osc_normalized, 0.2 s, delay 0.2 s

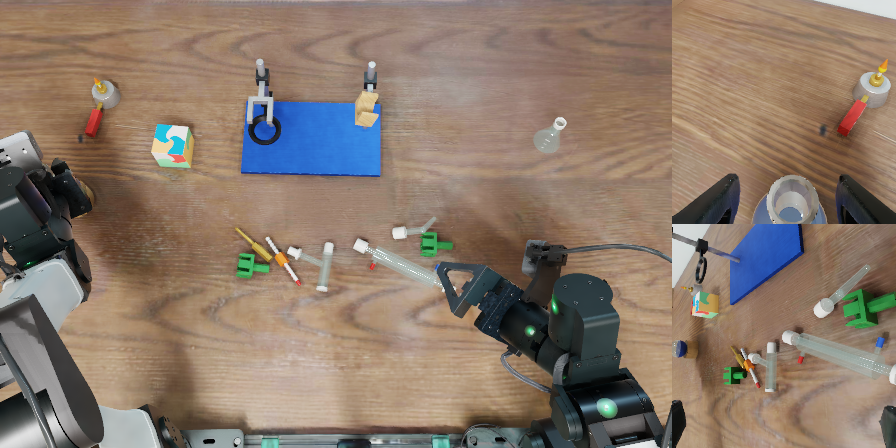R 214 -140 142, 64 54 -55, -11 -64 -76, 92. L 380 439 117, 78 38 -50, 44 -90 0, 47. Camera 31 33 906, 32 -1 -95, -1 -100 1

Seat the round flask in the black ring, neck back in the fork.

[0.000, 0.000, 0.000, 0.000, 0.000, 0.000, -1.00, 0.004, 0.005, 0.004, 0.004, 0.000, 0.008, 0.10]
